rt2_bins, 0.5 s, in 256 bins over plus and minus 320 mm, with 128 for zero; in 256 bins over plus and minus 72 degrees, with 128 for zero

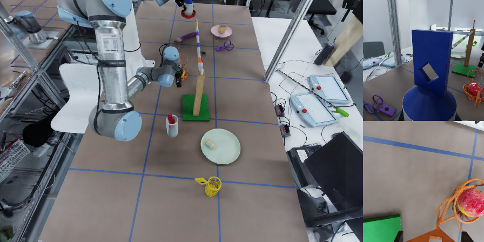R 349 -188 119, 12 37 -92, -8 93 37, 87. L 370 432 293, 55 -75 -38, -81 -59 0, 65. Camera 406 -1129 996, -2 57 -82, 100 7 2

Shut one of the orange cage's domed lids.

0 128 135 140 119 130 129 0 128 128 128 128 128 128 183
